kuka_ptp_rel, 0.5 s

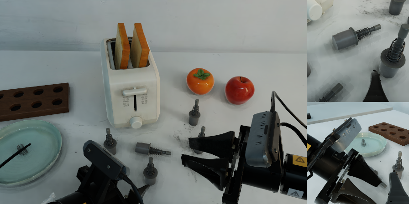R joints 17 87 -26 -58 -60 27, 265 -45 169, 40 89 -19, 91 -41 -1, 30. L joints -40 95 -21 0 -40 -1, 276 55 58, 64 -57 -51, -66 -75 0, 48. Camera 19 29 507, 73 -2 -68, -1 -100 2

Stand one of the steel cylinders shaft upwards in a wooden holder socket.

R: PTP_REL {A1 0.02, A2 2.09, A3 -3.33, A4 -3.16, A5 -0.27, A6 1.48}
R: GRIP(29.7)
L: PTP_REL {A1 0.15, A2 -0.06, A3 -0.04, A4 0.38, A5 0.20, A6 -0.11}
L: GRIP(47.6)
